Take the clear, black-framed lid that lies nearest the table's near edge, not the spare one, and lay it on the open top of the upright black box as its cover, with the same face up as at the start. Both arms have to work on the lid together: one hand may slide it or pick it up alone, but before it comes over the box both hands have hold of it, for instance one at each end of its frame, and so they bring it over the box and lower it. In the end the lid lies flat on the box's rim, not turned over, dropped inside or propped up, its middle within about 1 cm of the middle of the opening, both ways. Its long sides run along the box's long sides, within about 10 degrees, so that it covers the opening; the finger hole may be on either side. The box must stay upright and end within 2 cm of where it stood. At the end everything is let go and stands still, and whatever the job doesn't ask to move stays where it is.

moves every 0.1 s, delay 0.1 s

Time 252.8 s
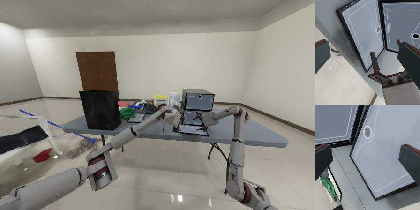C516 R574591435469564570525577441078e583606325 L544579412549562562538421549078e438579335 E500517

R493505510499499500500 L499500497
R492505510499498500500 L499500498
R494503508
R498504503 L499500498
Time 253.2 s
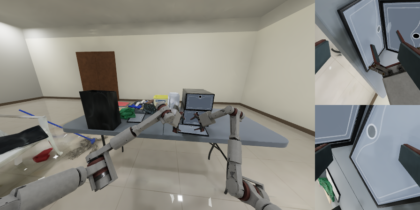C516 R571593439467564569527576441078e583605326 L544579412549562562538421549078e437580335 E500517

R500506502 L499500497500501500500
R500506502e506504499
R500505502e506504499 L499500499
R501505496 L499501498
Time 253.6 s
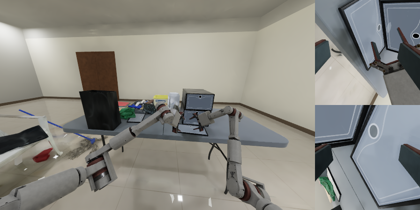C516 R570593441466563570527577443078e583605326 L543579411549561562538421548078e437580335 E500517

R499503490 L500500497
R499502489 L500500497
R499502489 L499500498
R499502488 L499500498
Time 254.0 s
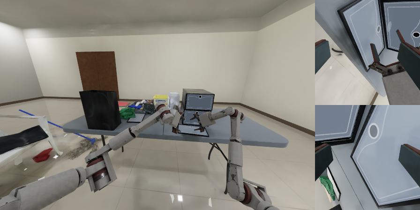C516 R571592437467563570527578443078e583607325 L543579410550561562538421548078e437580335 E500517

R499503488 L499500498
R499503489 L499500498
R498503489 L499501498
R498503488 L499501497
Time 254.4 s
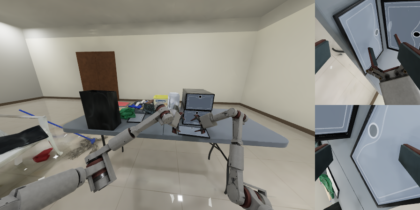C516 R570592433467563570527578443078e583610323 L543579409550561561538421548078e436581335 E500517

R499502488 L499500497
R499503488 L500500498
R499503489 L500500498
R498502489 L499500498
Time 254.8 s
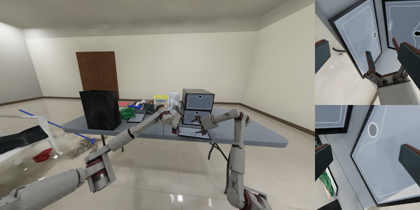C516 R570592428467563570527578443078e582612322 L543579408550562561538421548078e436581335 E500517

R498502488 L499500498
R499498491e505502500 L499500498
R500493494e506497503 L499500497
R504492493 L499500498
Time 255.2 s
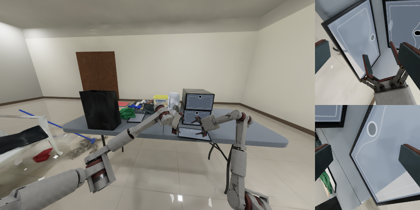C516 R569593423467564569527577442078e582614321 L542579407550562561538421548078e436582335 E500517

R506492492500502500500
R508493492
R508493491501502500500
R508493491
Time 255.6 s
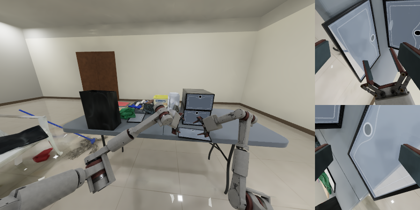C516 R571591419468565569526576441078e583613321 L542579407550562561538421548078e435582335 E500517

R504497495
R504496495500502500500
R506494492
R507493491501502500500
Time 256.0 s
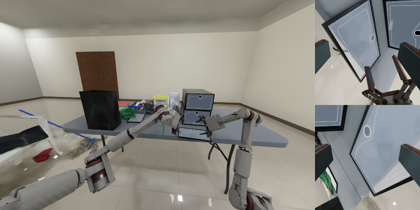C516 R573589416470564570525576441078e584613321 L542579407550562561538421548078e435582335 E500517

R508493491
R508493491501502501500
R505496495
R504496495 L500500499
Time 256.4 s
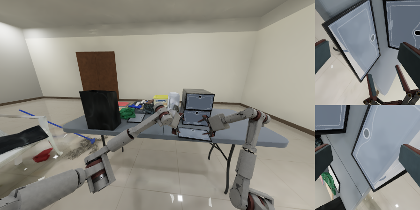C516 R576585413471563572523578441078e585613321 L542579407550562561538421548078e435582335 E500517

R507494492500501500500
R508493491500502500500
R507493491500502500500
R508493491501502500500
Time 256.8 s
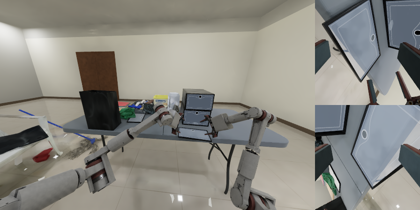C516 R579583409473563572522577440078e586613321 L542579407550562561538421548078e435582335 E500517

R505496495e507501500
R504496495500502500500e508500501
R506494492
R507494492501501500500
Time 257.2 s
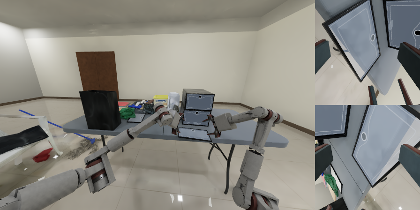C516 R582581406475563573520578440078e588613322 L542579407550562561538421548078e435582335 E500517

R507495493501502500500
R505495494
R504495494
R504496495500501500500
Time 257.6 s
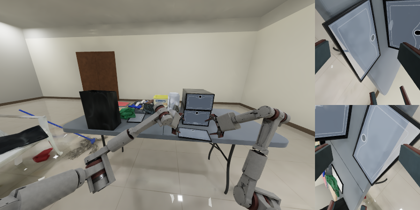C516 R584579403476563574519578440078e590612322 L542579407550562561538421548078e435582335 E500517

R504497496 L500500499
R503497496501501500500
R503497497
R503497497
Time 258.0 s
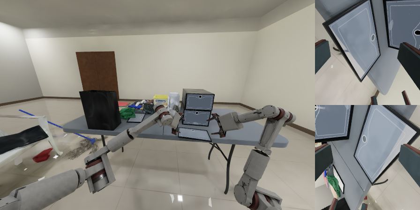C516 R585577401477562575518578441078e590611323 L542579407550562561538421548078e435582335 E500517

R503497497500501500500
R503498497
R502498497
R502498497
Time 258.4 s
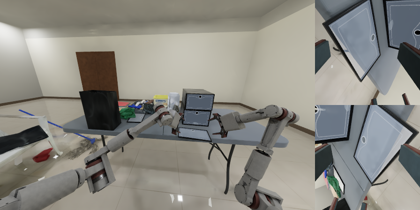C516 R586577400478562575518578441078e591611323 L542579407550562561538421548078e435582335 E500517

R502498498500501500500
R502498498
R502498497e507500500
R502498498e507500500
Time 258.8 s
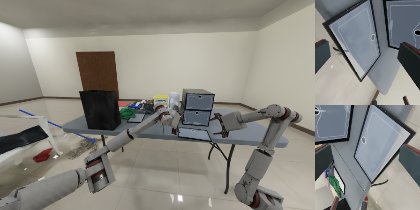C516 R587576398478562575517578440078e592610324 L542579407550562561538421548078e435582335 E500517

R503499498500501500500
R502498497
R502498497
R502498498
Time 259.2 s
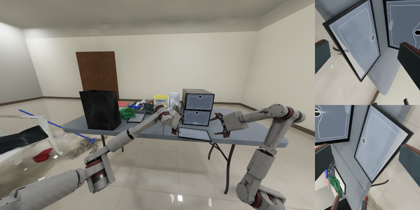C516 R588575397479562575517578440078e593610324 L542579407550562561538421548078e435582335 E500517

R502499499
hold
hold
hold
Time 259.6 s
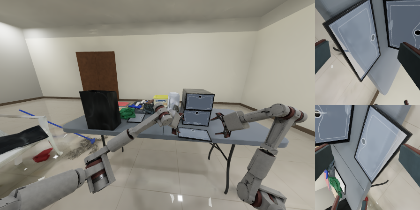C516 R589575397479562576516578440078e594610323 L542579407550562561538421548078e435583335 E500517

hold
R499506499504500502500 L500505499503502497495
R498511499507498503500 L501509499506504494495
R497516498507497503500 L499513499505503494500
R497515498507498503500 L499513498505503495500
R498511498504499502500 L499509499503502497500
